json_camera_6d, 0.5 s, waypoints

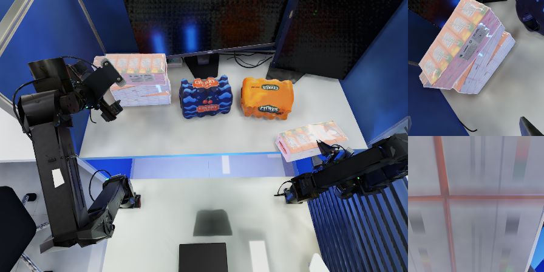R 437 45 858, -31 -76 58, 5 59 80, 69. L -279 -134 625, 13 -38 92, 61 76 22, 87. Camera 828, 1 -47 -88
{"right": {"position": [0.437, 0.045, 0.858], "rotation": [0.950, -0.278, 0.141, 0.054, 0.593, 0.803], "gripper": 0.069}, "left": {"position": [-0.279, -0.134, 0.625], "rotation": [0.783, -0.528, -0.330, 0.608, 0.762, 0.224], "gripper": 0.087}}

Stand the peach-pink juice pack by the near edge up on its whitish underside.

{"right": {"position": [0.426, -0.032, 0.772], "rotation": [0.914, -0.366, 0.177, 0.099, 0.622, 0.777], "gripper": 0.050}, "left": {"position": [-0.166, -0.137, 0.557], "rotation": [0.719, 0.146, -0.680, 0.196, 0.896, 0.399], "gripper": 0.088}}
